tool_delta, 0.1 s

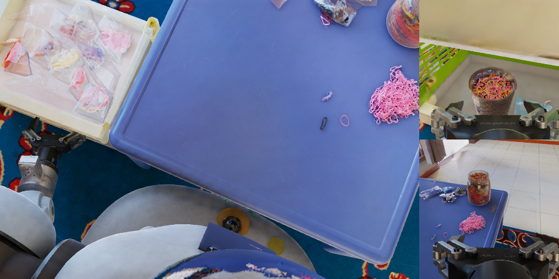R 414 807 22, 13 58 81, 99 0 -16, 104. L -369 1268 270, 3 54 84, 100 0 -4, 103. Camera 1391, 0 99 16, 100 0 0

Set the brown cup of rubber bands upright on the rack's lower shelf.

L508501455499501500501
